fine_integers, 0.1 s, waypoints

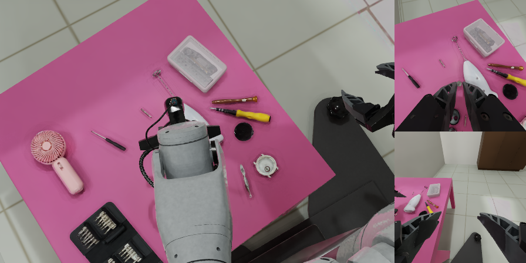R 253 -194 170, 80 14 -58, 15 -99 -3, 79. L 371 134 56, 43 -13 -90, -30 -96 0, 10. Camera 81 246 1133, 24 -13 -96, -48 -88 0
25274,-19373,16972,-27052,-1914,-13918,7880,37088,13371,5574,29636,-4492,6980,998

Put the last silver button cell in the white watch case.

25274,-19373,16972,-27052,-1914,-13918,7880,34302,10720,5578,29706,-4116,6943,580
